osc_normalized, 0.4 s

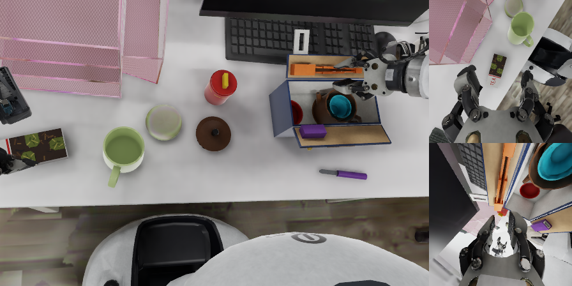R 444 -256 180, 33 47 -82, -87 -19 -46, 28. L 299 351 193, 29 -50 -82, -87 -50 0, 88. Camera 151 189 851, 20 -24 -95, -4 -97 24

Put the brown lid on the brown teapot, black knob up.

[-0.094, 0.205, -0.016, -0.096, -0.170, 0.388, 0.53, 0.000, 0.000, 0.000, 0.000, 0.000, 0.000, -0.47]
